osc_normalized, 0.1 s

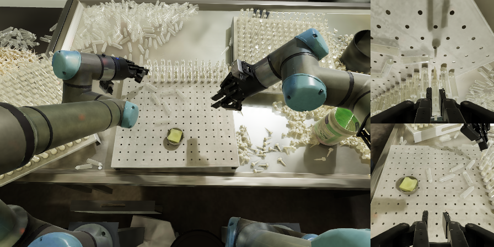R 446 -102 180, -1 61 -79, 100 2 0, 24. L 611 163 133, 52 -51 -68, 70 72 0, 13. Camera 86 6 767, 43 -1 -90, 1 -100 1

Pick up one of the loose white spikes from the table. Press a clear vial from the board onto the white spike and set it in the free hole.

[0.000, 0.000, 0.000, 0.000, 0.000, 0.000, 0.44, 0.002, 0.001, -0.025, 0.002, 0.008, 0.000, 1.00]
